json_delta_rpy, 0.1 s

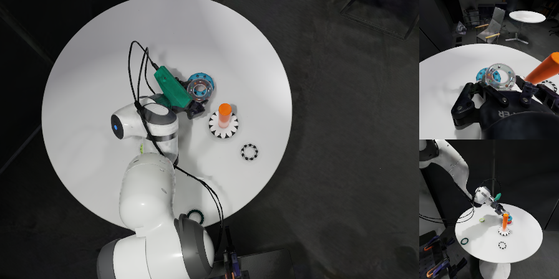R 745 -126 129, 38 -70 -61, -88 -47 -1, 83. Camera 323 -88 1294, 21 -4 -98, -20 -98 -1

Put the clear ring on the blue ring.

{"arm": {"position": {"x": 3.4, "y": -0.8, "z": -3.3}, "rotation": {"roll": 0.1, "pitch": -0.3, "yaw": -0.1}, "grip": 0.49}}
